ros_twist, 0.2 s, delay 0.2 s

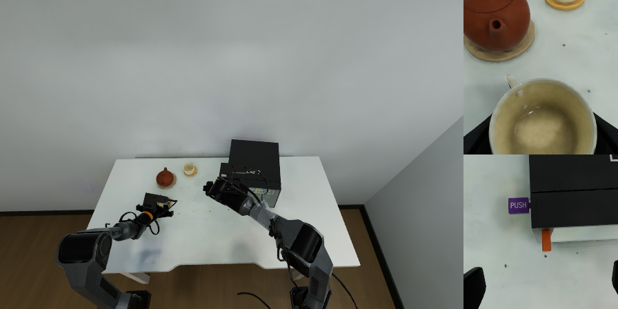R 364 -33 224, 49 -7 -87, -13 -99 0, 100. L 393 269 64, 76 -18 -62, -23 -97 0, 55. Camera -51 -34 945, 64 -2 -77, -3 -100 1

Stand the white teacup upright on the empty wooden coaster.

right_twist: {linear: {x: 0.000, y: 0.000, z: 0.000}, angular: {x: 0.00, y: 0.00, z: 0.00}}
right_gripper: {position: 0.100}
left_twist: {linear: {x: 0.030, y: 0.017, z: -0.033}, angular: {x: 0.00, y: 0.01, z: 0.00}}
left_gripper: {position: 0.052}
